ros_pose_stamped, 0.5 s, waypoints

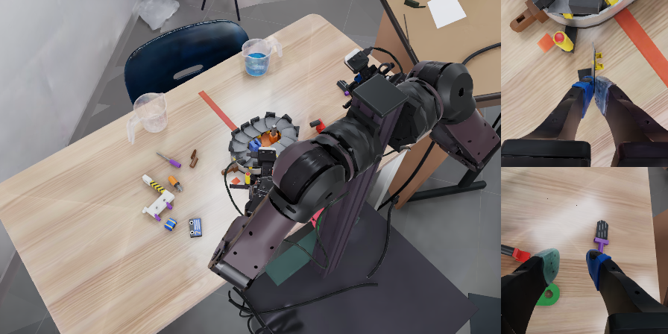R 263 -256 179, 75 -15 -65, 4 -96 28, 24. L 204 88 70, 48 -28 -83, -61 -79 -8, 1. Camera -261 462 1105, 43 -31 -85, -59 -81 0
right_pose: {position: {x: 0.2627, y: -0.2555, z: 0.1793}, orientation: {x: 0.904, y: 0.077, z: 0.402, w: 0.120}}
right_gripper: {position: 0.0243}
left_pose: {position: {x: 0.2035, y: 0.0878, z: 0.0702}, orientation: {x: 0.902, y: -0.318, z: 0.287, w: 0.056}}
left_gripper: {position: 0.0012}

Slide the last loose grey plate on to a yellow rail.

right_pose: {position: {x: 0.2545, y: -0.2286, z: 0.1750}, orientation: {x: 0.820, y: 0.188, z: 0.515, w: 0.166}}
right_gripper: {position: 0.0228}
left_pose: {position: {x: 0.2054, y: 0.0774, z: 0.0810}, orientation: {x: 0.829, y: -0.439, z: 0.340, w: 0.063}}
left_gripper: {position: 0.0000}
